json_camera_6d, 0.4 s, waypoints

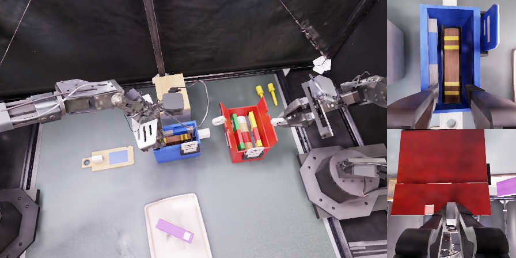R 234 -20 667, -84 32 43, 11 89 -44, 10. L -89 25 691, 33 45 83, 18 83 -53, 30. Camera 732, 0 -44 -90
{"right": {"position": [0.234, -0.020, 0.667], "rotation": [0.524, 0.322, 0.789, 0.113, 0.891, -0.439], "gripper": 0.010}, "left": {"position": [-0.089, 0.025, 0.691], "rotation": [0.927, -0.325, -0.188, 0.184, 0.829, -0.528], "gripper": 0.030}}

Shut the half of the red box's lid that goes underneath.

{"right": {"position": [0.215, -0.021, 0.659], "rotation": [0.783, 0.162, 0.601, 0.141, 0.894, -0.424], "gripper": 0.008}, "left": {"position": [-0.088, 0.026, 0.689], "rotation": [0.927, -0.325, -0.190, 0.182, 0.829, -0.530], "gripper": 0.033}}
